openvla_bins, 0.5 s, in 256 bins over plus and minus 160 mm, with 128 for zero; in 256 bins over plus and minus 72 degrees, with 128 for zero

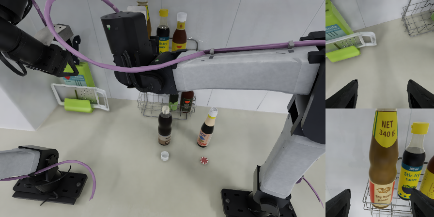R -68 -191 461, -1 -65 76, 100 1 2, 63. L -276 -110 456, 20 19 96, 93 28 -25, 54. Camera 548, 4 -72 -69

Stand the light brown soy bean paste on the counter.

129 108 148 128 128 128 207 128 128 128 128 128 128 154
